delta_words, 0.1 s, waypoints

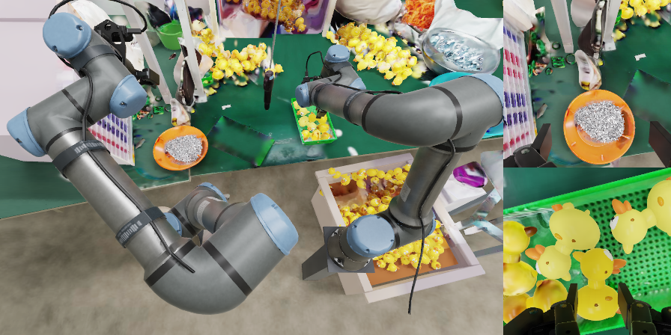R 289 937 753, 0 100 0, 8 0 100, 39. L -326 582 568, 0 88 48, 100 0 1, 88. Camera 1001, 0 89 46, 100 0 0

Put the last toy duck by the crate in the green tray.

R up 6 away 1 tipaway 0 open 1
